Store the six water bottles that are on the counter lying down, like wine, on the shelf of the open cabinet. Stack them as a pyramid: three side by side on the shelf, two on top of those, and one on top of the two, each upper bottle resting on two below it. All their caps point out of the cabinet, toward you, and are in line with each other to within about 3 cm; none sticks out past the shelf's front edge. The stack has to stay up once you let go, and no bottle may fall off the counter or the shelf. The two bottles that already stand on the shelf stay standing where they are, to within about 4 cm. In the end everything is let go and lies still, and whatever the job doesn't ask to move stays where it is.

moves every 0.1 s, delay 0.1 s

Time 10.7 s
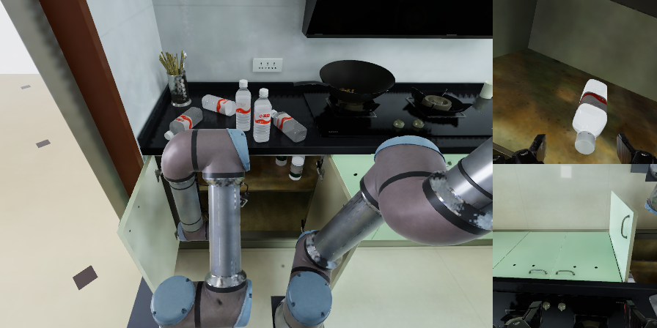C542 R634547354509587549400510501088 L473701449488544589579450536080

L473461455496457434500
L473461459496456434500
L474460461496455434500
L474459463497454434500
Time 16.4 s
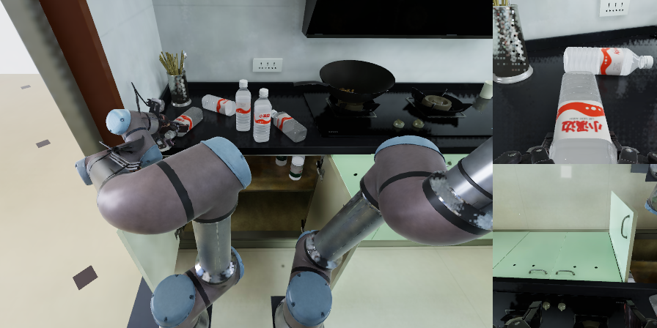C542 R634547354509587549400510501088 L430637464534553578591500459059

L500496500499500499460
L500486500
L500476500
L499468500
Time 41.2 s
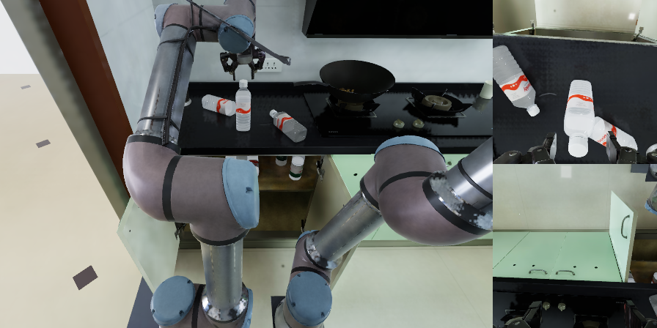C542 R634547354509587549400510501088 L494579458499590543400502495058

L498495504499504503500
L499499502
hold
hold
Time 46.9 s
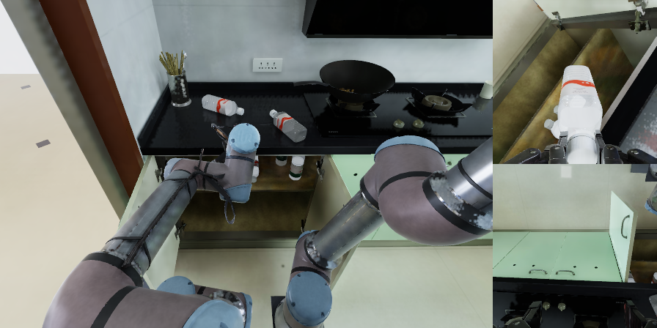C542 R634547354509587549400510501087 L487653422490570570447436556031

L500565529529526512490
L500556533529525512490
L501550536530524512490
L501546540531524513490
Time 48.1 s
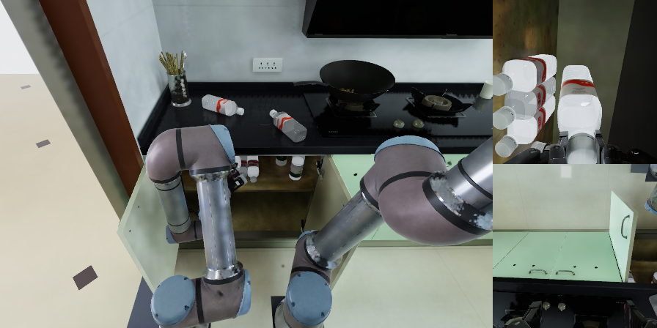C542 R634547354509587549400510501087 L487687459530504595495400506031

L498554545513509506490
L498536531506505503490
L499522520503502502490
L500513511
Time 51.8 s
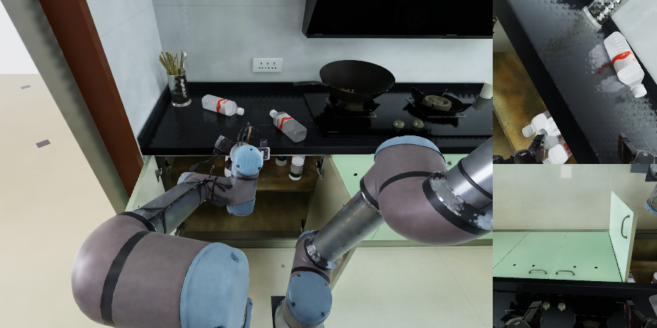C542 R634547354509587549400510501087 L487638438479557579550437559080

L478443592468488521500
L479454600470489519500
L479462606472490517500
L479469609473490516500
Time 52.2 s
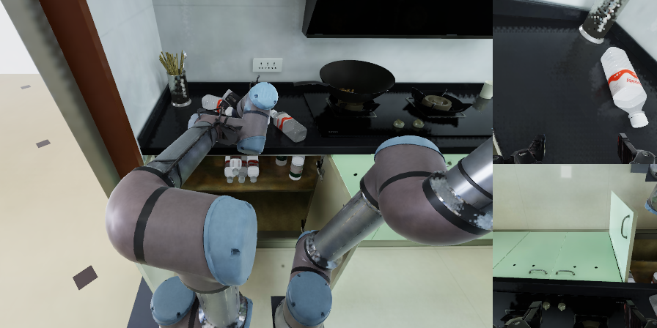C542 R634547354509587549400510501087 L481624461461571559552464578080

L479474611474491515500
L481478605477492514500
L482482597479493512500
L485487579484495510500
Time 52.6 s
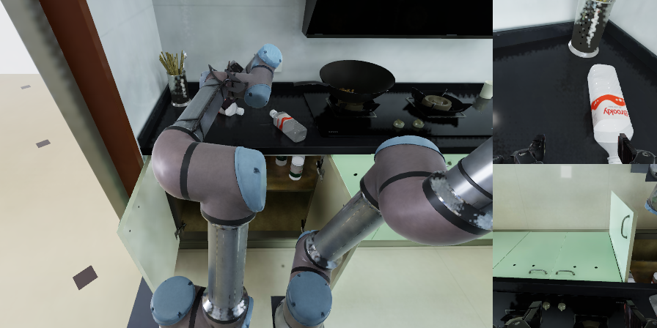C542 R634547354509587549400510501087 L476618487449576540549487586080

L487491563487496508500
L491495541492497505500
L494497525495498503500
L496499513497499502500
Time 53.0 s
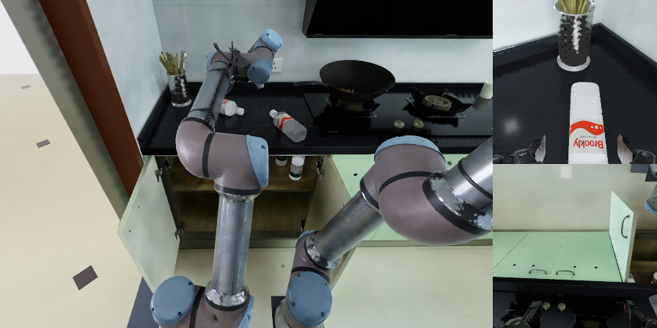C542 R634547354509587549400510501087 L473615502443577530546499589080

L498499506
L499500502
hold
hold
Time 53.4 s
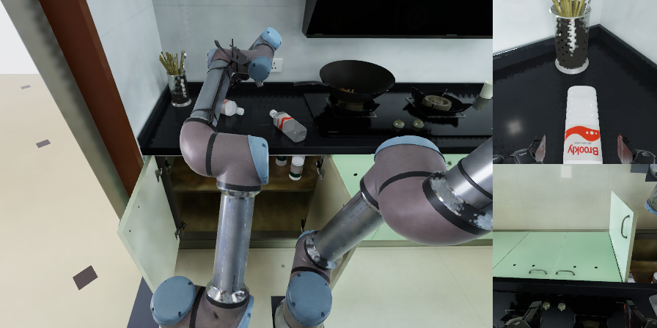C542 R634547354509587549400510501087 L473615503443577529546500589080

hold
hold
hold
L496515504
L492530508
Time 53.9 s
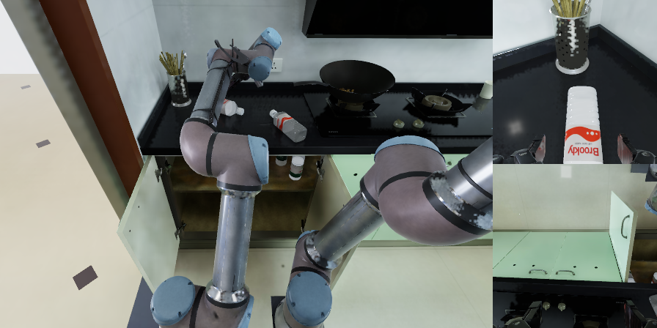C542 R634547354509587549400510501087 L473616503443577529546501589080

L487545512501501500500
L483555513
L483553512
L484550510
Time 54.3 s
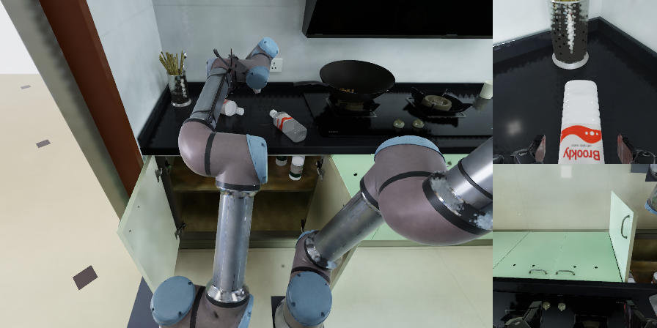C542 R634547354509587549400510501087 L469629507443576530546500589080

L487538507
L491527505
L494516503500500499460
L497508502500500499460
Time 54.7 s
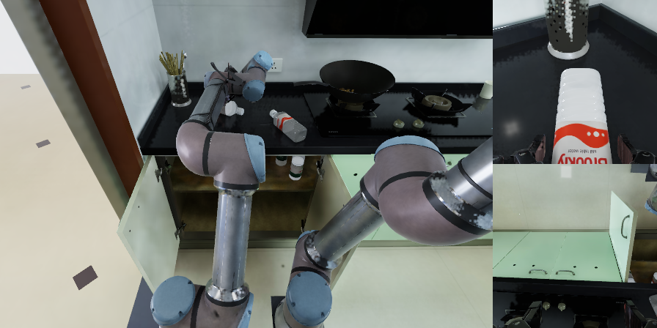C542 R634547354509587549400510501087 L467637508443576530547500589080

L498503501500500500460
hold
L499501500500501500460
L499501500500501500460
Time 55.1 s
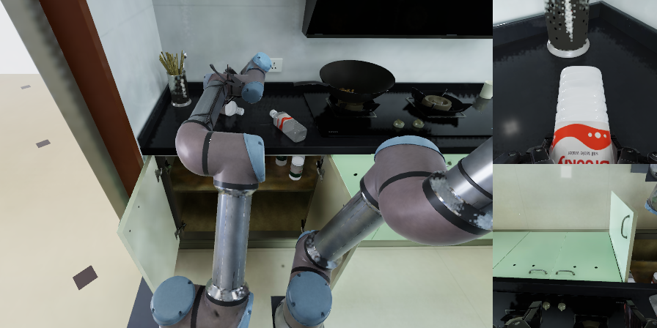C542 R634547354509587549400510501087 L466637508443576530547500589059

L500498500500500500460
L500495499500500500460
L500484499
L500474499
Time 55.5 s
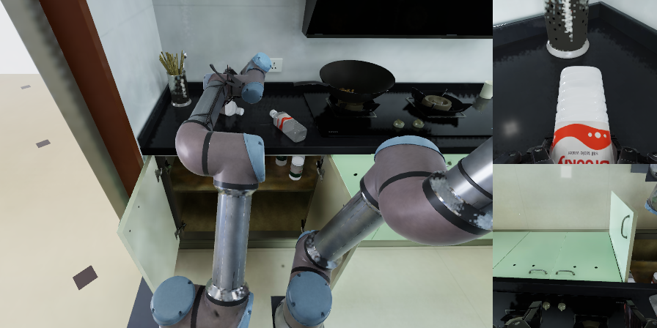C542 R634547354509587549400510501087 L466636508443576530547500588059

L500466500
L500463501
L500471501
L500479501
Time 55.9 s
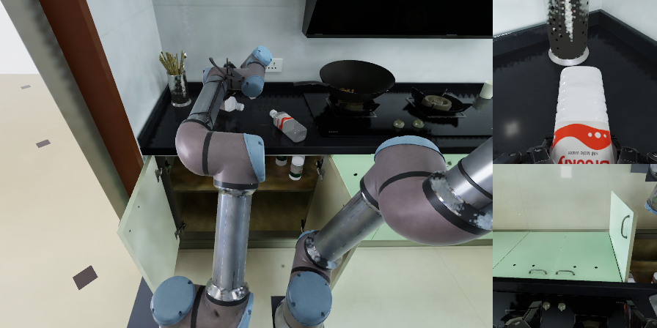C542 R634547354509587549400510501087 L466629508443576530547500588059

L500487500
L500493500
L500496500
L500497500
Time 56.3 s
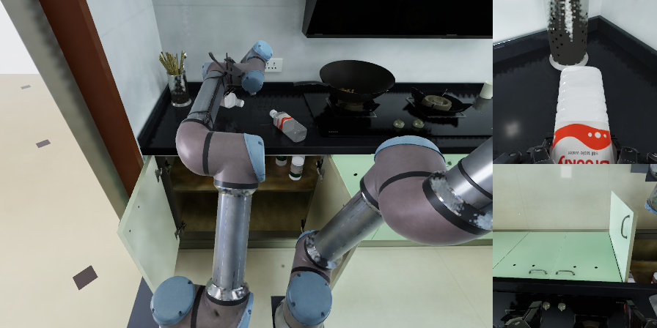C542 R634547354509587549400510501087 L466626508443576530547500588059

L500498500
hold
hold
hold
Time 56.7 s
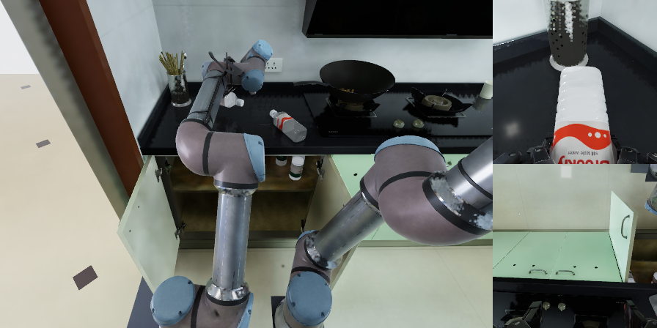C542 R634547354509587549400510501087 L466626508443576530547500589059

hold
L502498493505494494490
L504496486509489488490
L507493475517480478490
L508488465523472471490
L510486459526466466490
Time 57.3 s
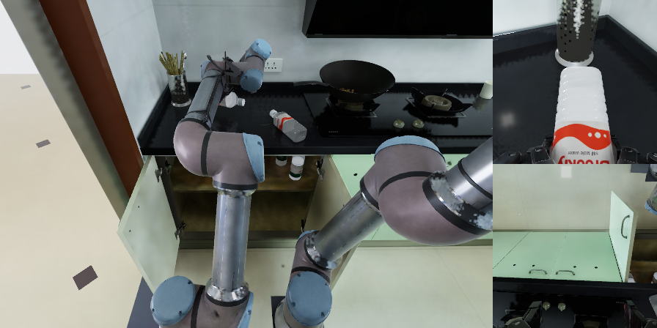C542 R634547354509587549400510501087 L468625503450580532532483593059

L511484455528462462490
L511482454529460460490
L512481453529459459490
L512480453528459458490
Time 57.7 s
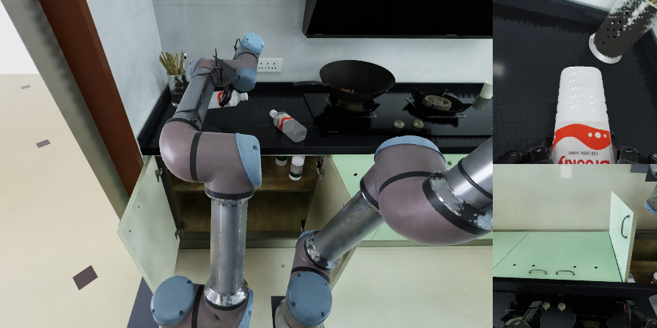C542 R634547354509587549400510501087 L470621493465585539492456589059

L512480454528459457490
L511480454527459457490
L511479455527459456490
L510479456526459456490
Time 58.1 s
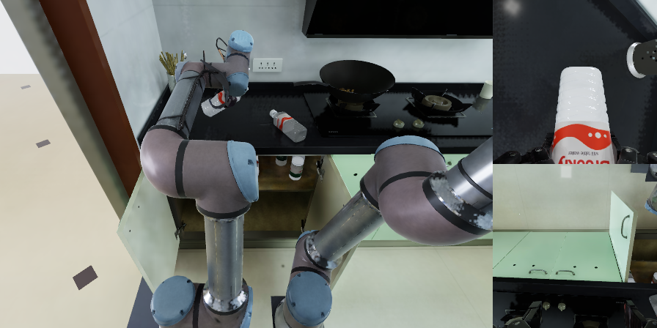C542 R634547354509587549400510501087 L473617483478585548452447570059

L509480456526460455490
L508481457525460454490
L508483458525461454490
L507488461523463456490
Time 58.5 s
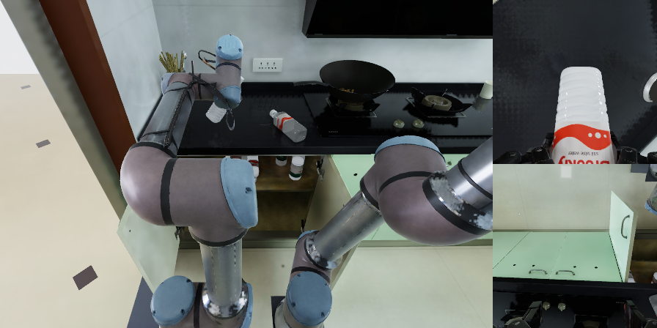C542 R634547354509587549400510501087 L476612472490577563413463532059

L506493464521466458490
L504503469518471464490
L503511474515476469490
L502521481511483478490
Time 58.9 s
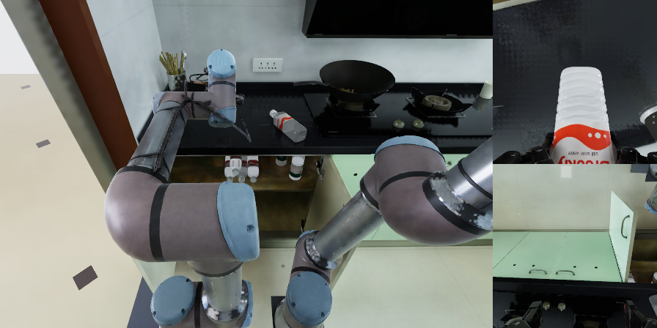C542 R634547354509587549400510501087 L477612464495568573401489503059

L501529487507489485490
L501525492504494491490
L501518496502497495490
L501510498501499497490
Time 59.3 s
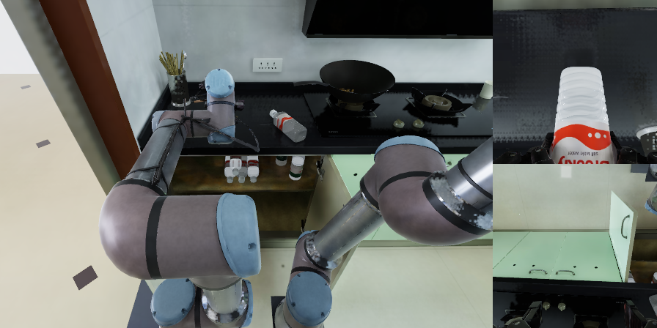C542 R634547354509587549400510501087 L477617462496565576400499496059

L501505499
L500502499
hold
hold
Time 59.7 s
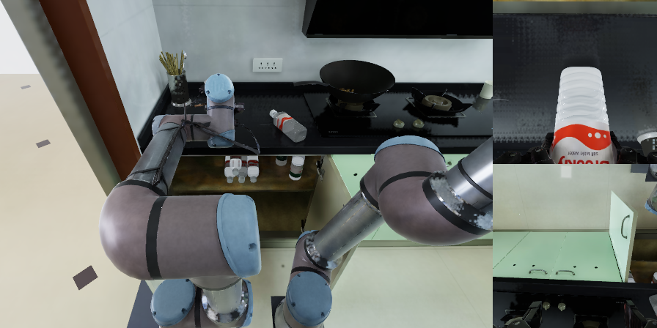C542 R634547354509587549400510501087 L477619462497565576400500495059

hold
hold
hold
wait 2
L500501500500500500521
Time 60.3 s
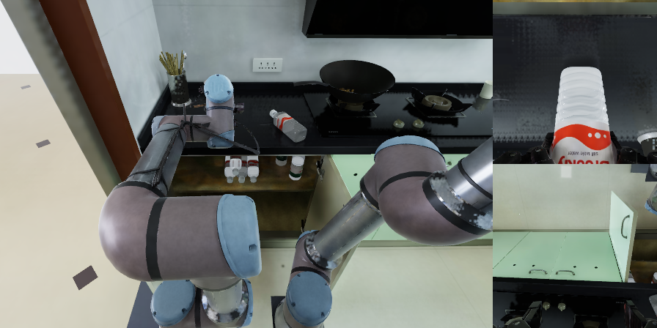C542 R634547354509587549400510501087 L477618462497565576400500496059

L500502500500500500521
L500502500500500500521
L500502500500500500521
L500494492500500500515
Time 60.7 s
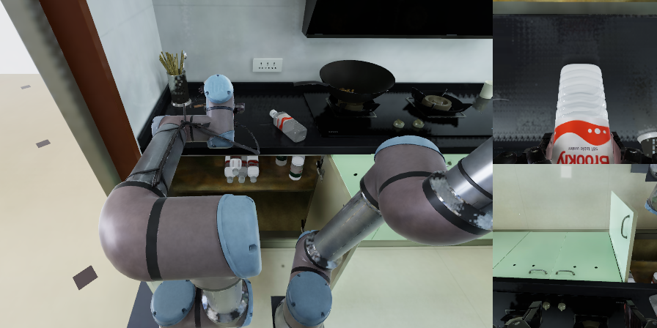C542 R634547354509587549400510501087 L477618462497564576400500496080

L501485485
L501467470
L501451457499500500500
L501440455495500500500
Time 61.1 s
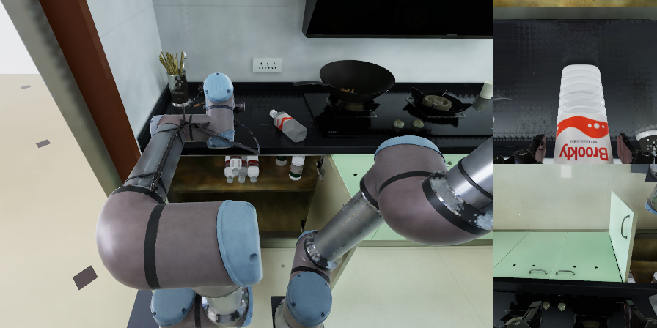C542 R634547354509587549400510501087 L477614457497564576400500496080

L501434456491500500500
L501432468482500500478
L501431478475500500478
L500433489471500500478
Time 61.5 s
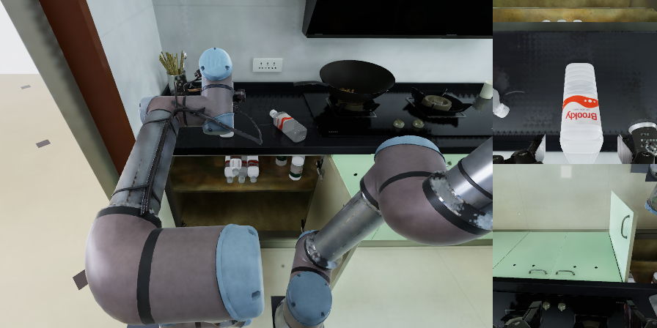C542 R634547354509587549400510501087 L478597448497571570400500496079

L500438496468500500490
L500447499472500500494
L500457500475500500500
L501471500483500500500
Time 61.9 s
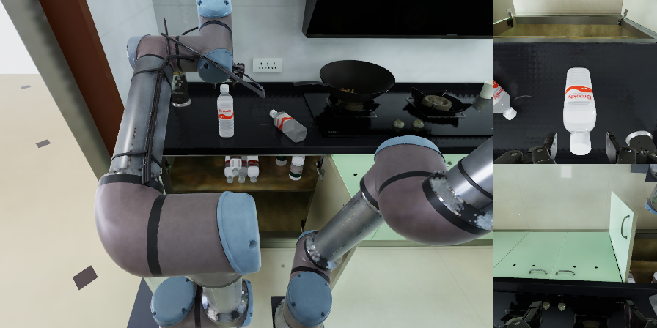C542 R634547354509587549400510501087 L478583448497586551400500495057

L501483500489500500500
L501492500494500500500
L500497500497500500500
hold
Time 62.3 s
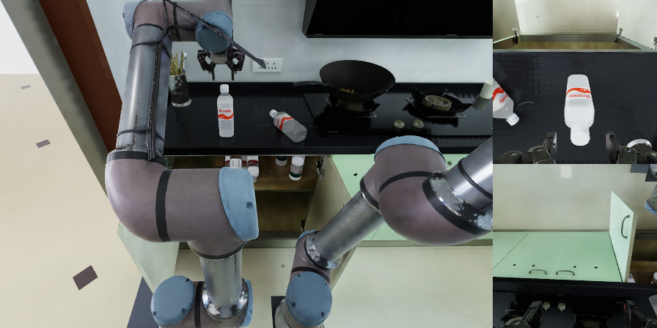C542 R634547354509587549400510501087 L478578448498590543400500496058

hold
hold
hold
hold
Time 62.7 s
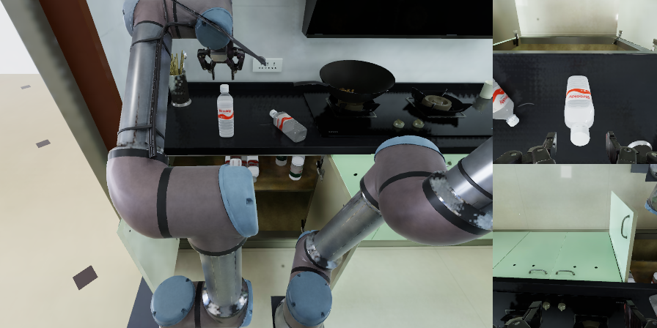C542 R634547354509587549400510501087 L478579448498591542400500496058

hold
L499513510500499500500
L498525518
L497538528
L497548536500498500500
L497548536
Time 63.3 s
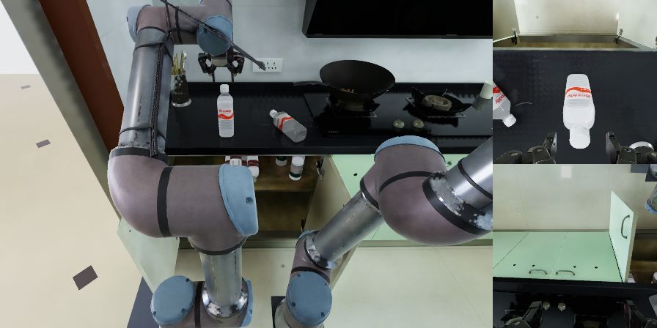C542 R634547354509587549400510501087 L477585452497591542400500495058

L498544534
L498534526
L499525519
L500515512500500500460
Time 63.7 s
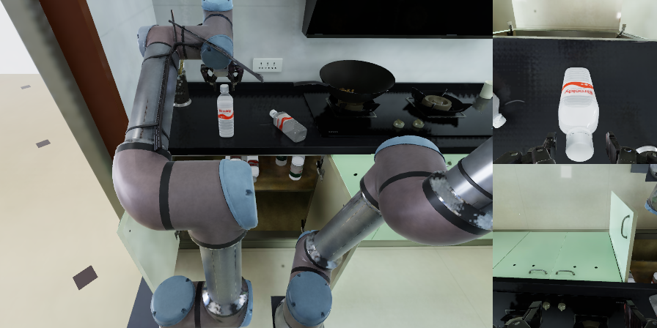C542 R634547354509587549400510501087 L476594460497591542400500494058

L500509507500500500460
L500505504500500500460
L500503502
L500502501499500500460
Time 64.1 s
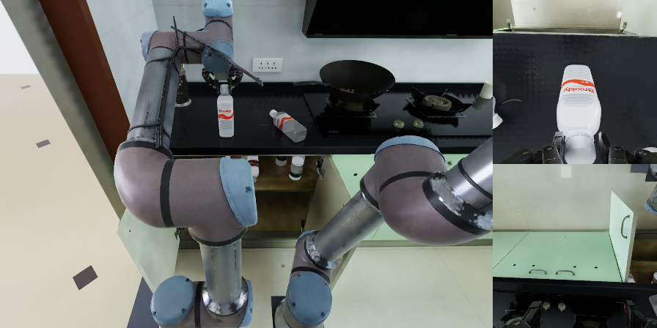C542 R634547354509587549400510501087 L476596461497590542400500494031

L500502501499500500469
L500498500499500500469
L500495499499500500469
L500486498
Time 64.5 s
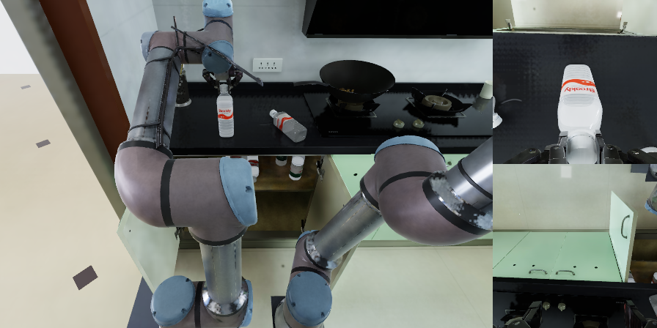C542 R634547354509587549400510501087 L476596462497591542400500494031

L500477497
L501470496
L501466496
L501473497
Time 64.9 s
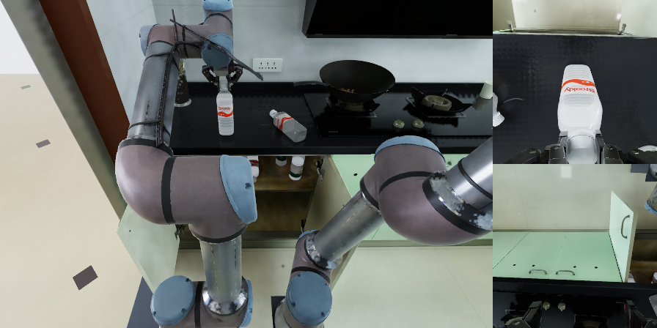C542 R634547354509587549400510501087 L476592461497591541400500493031

L500480498
L500488498
L500493499
L500495499
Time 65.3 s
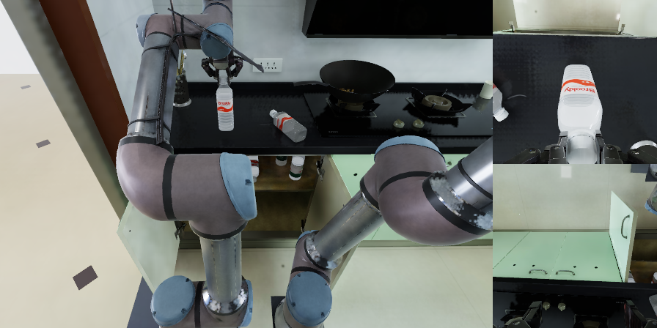C542 R634547354509587549400510501087 L476588461497591541400500493031

L500497499
L500497500
hold
hold
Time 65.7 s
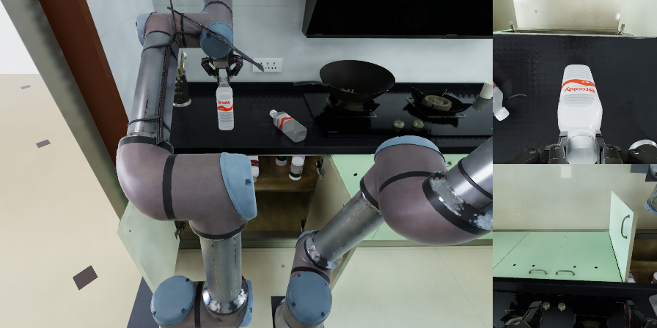C542 R634547354509587549400510501087 L476587460497591542400500493031

hold
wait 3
L505500482498505502490
L509499464497510504490
L517503436494518507490
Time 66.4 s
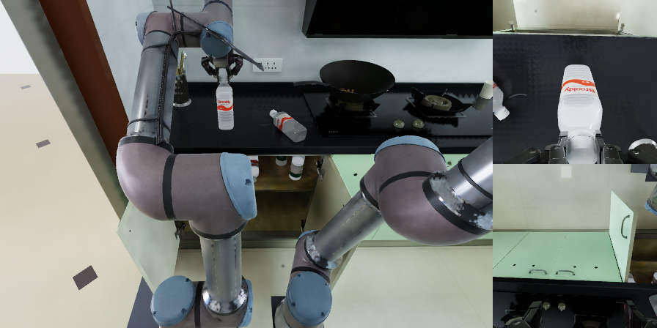C542 R634547354509587549400510501087 L477587459497591541400499495031

L522505414493524510490
L526518407494528511490
L528529407495530512490
L530550415500533512490
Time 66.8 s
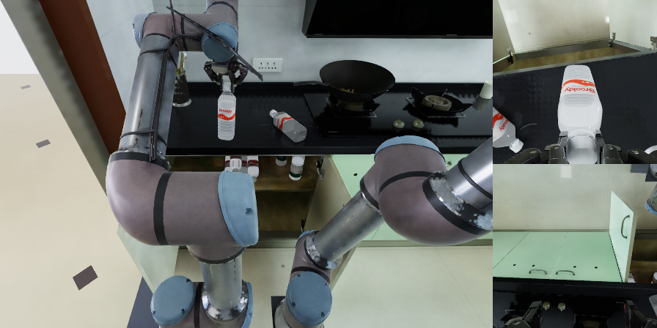C542 R634547354509587549400510501087 L483589440498593537402491515031

L532567424504534511490
L533585438510536511490
L534598448515537511490
L535608461520537511490
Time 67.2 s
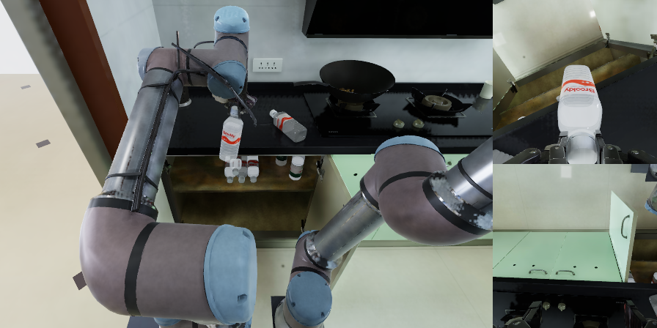C542 R634547354509587549400510501087 L492609422500591542413479545031

L535614471523538510490
L535615484527537511490
L535615494531537511490
L532606506533535512490
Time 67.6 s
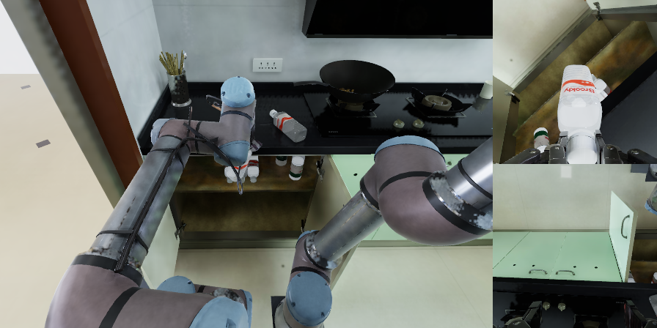C542 R634547354509587549400510501087 L501636418508580559433460563031

L530597514535533512490
L526583521535530512490
L523574526535527512490
L519565531536525512490
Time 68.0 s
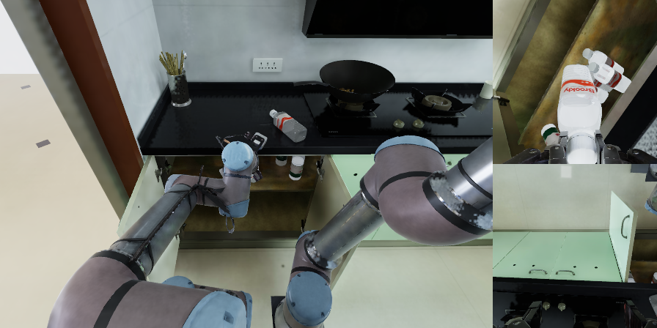C542 R634547354509587549400510501087 L507657424518563575454438563031

L516559535536523512490
L513554541538522513490
L510552546540521514490
L506554555544520516490
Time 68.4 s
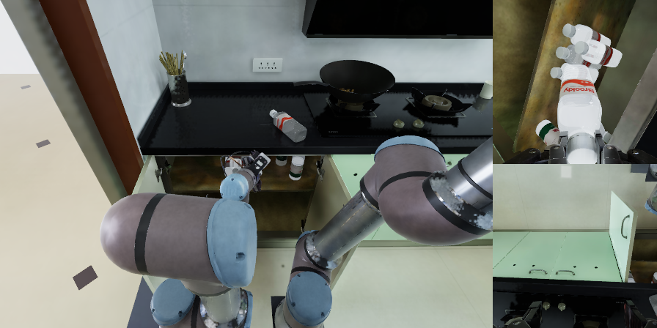C542 R634547354509587549400510501087 L510669433527544586470419551031

L501557563548520518490
L493566574551517520490
L485574583553514521490
L479578582547510519490
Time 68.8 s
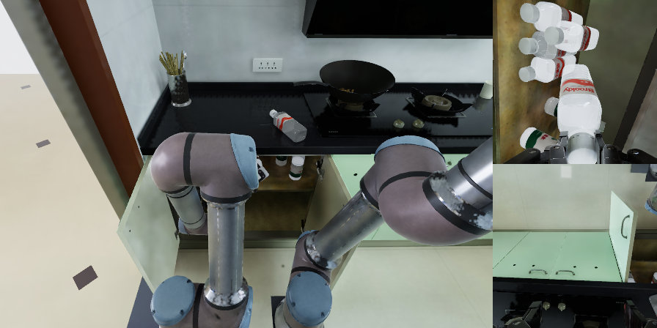C542 R634547354509587549400510501087 L510678447534521592485405527031

L475580578539507516490
L478569562526504511490
L482554550515502507490
L488535533508501504490
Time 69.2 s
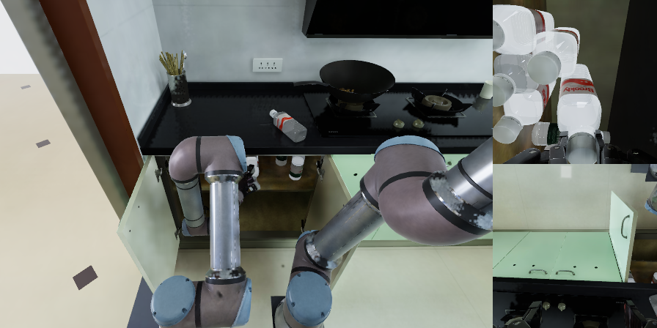C542 R634547354509587549400510501087 L504697467538497592499400497031

L493521521504500502490
L496511511
L498505505
L499502502
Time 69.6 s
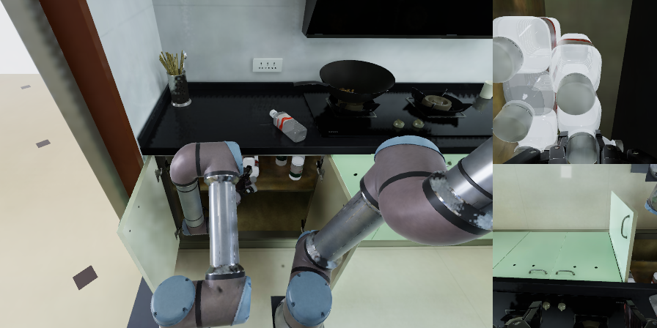C542 R634547354509587549400510501087 L502700471538495592500400495031

hold
hold
hold
hold
L500501500500500500517
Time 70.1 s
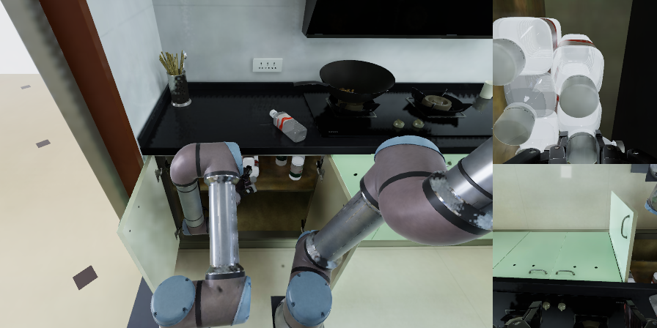C542 R634547354509587549400510501087 L502701471538495592500400495031

L500503500500500500517
L500503500500500500517
L500503500500500500517
L501502489500500500511
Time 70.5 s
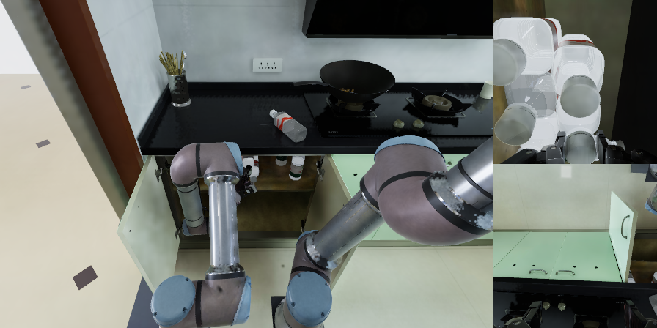C542 R634547354509587549400510501087 L502701471538495592500400494048

L501501477
L502499460498499499500
L502497446497498498500
L504482435491493490532
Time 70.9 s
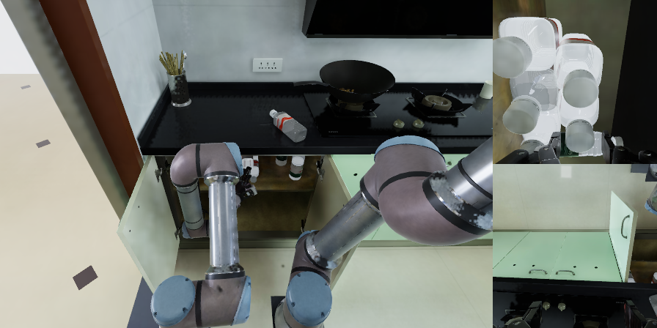C542 R634547354509587549400510501087 L503701463537496593500400496048

L507466428485487483532
L511446425477480474532
L513432424471474467531
L515424428469470463516
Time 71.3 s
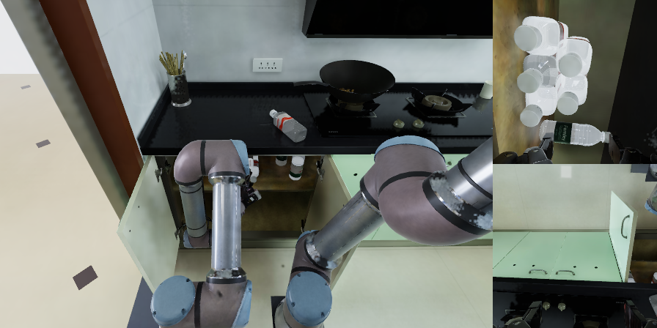C542 R634547354509587549400510501087 L505692449526503596484402508079

L515421432469468461500
L515423442472469463500
L514425450474470465500
L514426463477471468500
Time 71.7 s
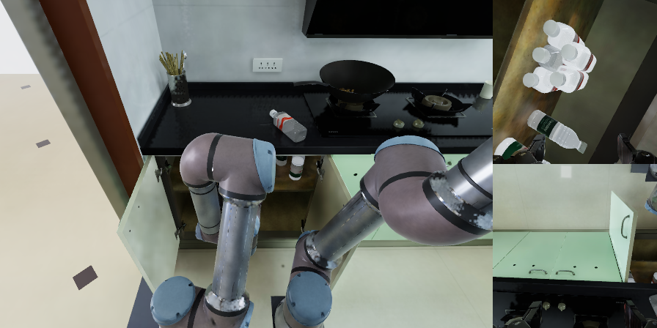C542 R634547354509587549400510501087 L510672434503525597446419523080

L514427473479472470500
L515425485480472472500
L516423493480472472500
L518421502479471472500
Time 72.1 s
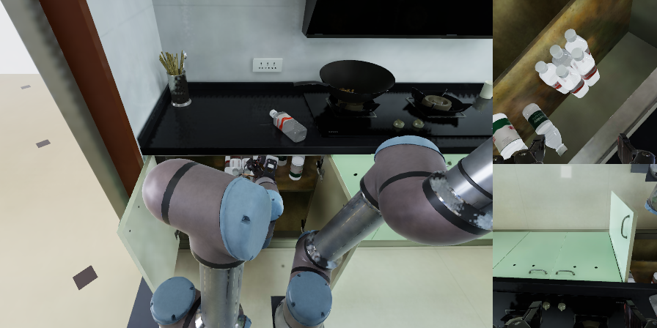C542 R634547354509587549400510501087 L513658430492540591426436521080

L520419509478469471500
L523417520477466470500
L526416529476464468500
L531416542474459467500
